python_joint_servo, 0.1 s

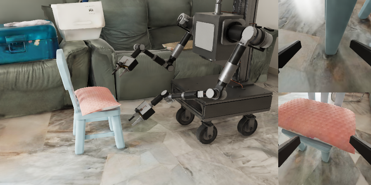R joints 118 -79 -94 -97 26 72 -11, 700 -268 128, 76 27 -59, 33 -94 -1, 82. L joints -110 -100 163 -55 40 59 -87, 683 29 -123, 79 -2 -61, -7 -100 -6, 82. Torso joints 76. Base. Camera 1217 1677 719, -31 -89 -34, -94 33 0
right.servo_j([2.064, -1.377, -1.632, -1.696, 0.446, 1.255, -0.199])
right.gripper.move(0.082)
left.servo_j([-1.917, -1.738, 2.843, -0.956, 0.700, 1.027, -1.525])
left.gripper.move(0.082)
torso.move(0.076)
base.move(0.000, 0.000, 0.000)

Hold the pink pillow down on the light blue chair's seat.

base.move(0.007, -0.007, 0.000)
